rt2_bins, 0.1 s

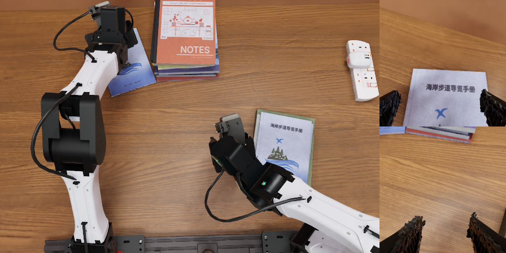R 265 -57 106, 70 20 -69, 28 -96 0, 43. L 595 253 94, 70 26 -66, 36 -93 2, 80. Camera 32 35 897, 32 -1 -95, -3 -100 0

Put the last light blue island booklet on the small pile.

0 129 135 127 128 128 128 133 143 131 121 129 129 128 27
